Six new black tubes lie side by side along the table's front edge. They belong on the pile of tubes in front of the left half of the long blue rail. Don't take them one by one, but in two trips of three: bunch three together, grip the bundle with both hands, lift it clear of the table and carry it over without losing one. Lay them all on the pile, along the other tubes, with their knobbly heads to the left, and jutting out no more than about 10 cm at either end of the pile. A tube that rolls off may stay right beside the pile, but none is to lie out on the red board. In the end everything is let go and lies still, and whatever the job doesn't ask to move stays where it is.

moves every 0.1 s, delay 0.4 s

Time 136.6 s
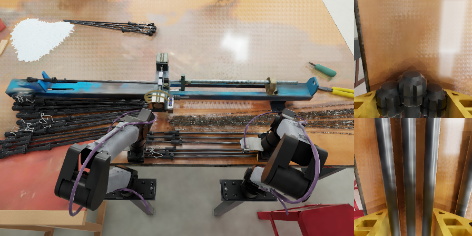C559 R583711330491600500501500600035 L457711330482598502500498600054

R499482497 L497481497
R500486497 L498485498
R500487499 L499487499
R501488500 L500489499
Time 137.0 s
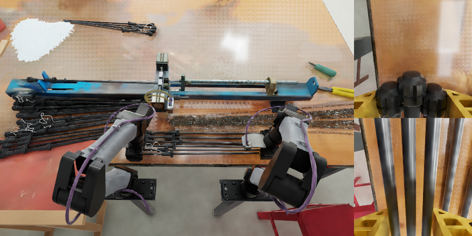C559 R583704330491600501500499600035 L457703331482598502500498600054

R501489501 L500489500
R502489501 L500490501
R502489501 L500490501
R502489501 L500490501
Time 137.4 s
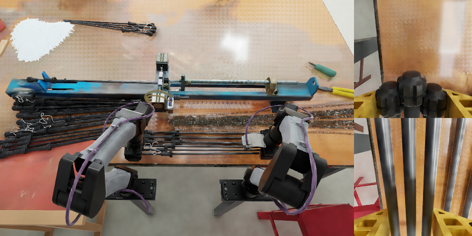C559 R582703329491600499501501600035 L456701330481598501500499600054

R502489501 L500490501
R502489501 L500490501
R502491502 L500491500
R502494502 L500494500
R502498502 L501497499
R503499502 L501498500
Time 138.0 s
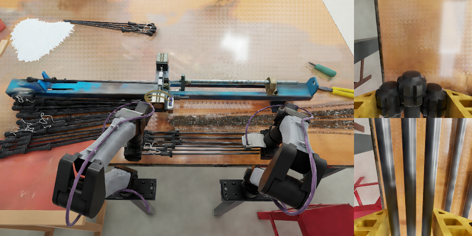C559 R582702329491600499501501600035 L456700330482598501501499600054

R503499503 L501499500
R503499503 L502499500
R503499503 L502499500
R503499503 L502499500
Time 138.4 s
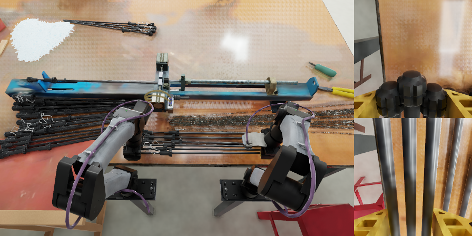C559 R582700329491600498501502600035 L456699330482598501501499600054

R503499503
R503499503 L501499500
R503500502
R503500502
R503500502
R492498504 L491496500
R482496506 L481493500
R470493508501499499500 L469491501501499500490
R464492508 L463489503
R470495504500502500500 L469491504
R469496502500504501500 L468492508503503501490
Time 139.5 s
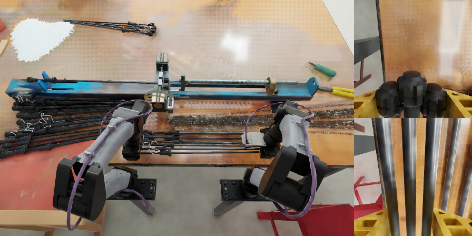C559 R579699331492600499498501600035 L453698330483598501499499600054

R465497501500505501500 L465493512505503501490
R460497505501505501500 L459492514506503501490
R471498504501506501500 L470493517507504501490
R470499507502507502500 L469495523509505501490
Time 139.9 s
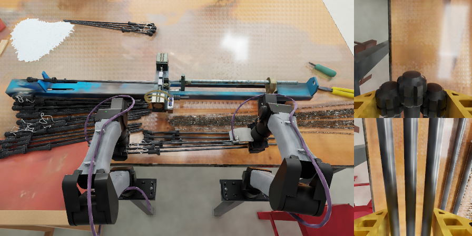C559 R569697334493600502494497600035 L443696329483599499495500600054

R466501509503506502500 L465497526510505501490
R458500513504505502500 L457497527510504501490
R468502511503506502500 L467497527510505502490
R467503512504506503500 L466498530512505502490
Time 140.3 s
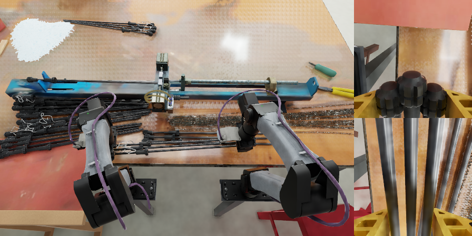C559 R558695335493600503493496600035 L432693328483599499494500600054

R464503513505506503500 L462499531513505502490
R455503516506505503500 L454499531513505502490
R465503514505505503500 L464498530512505502490
R465504514505506503500 L464498532513505502490
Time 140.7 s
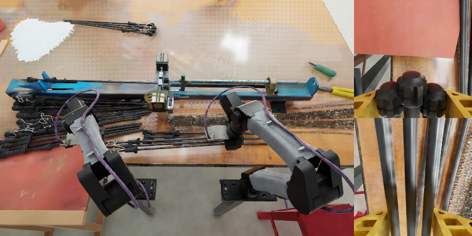C559 R547694337494600508494492599035 L421692330483599503494496600054

R463504514506506503500 L462499533513505502490
R455504516507505503500 L454499533514505502490
R466504513505505503500 L464500530513505502490
R465504514506505503500 L464499531513505502490
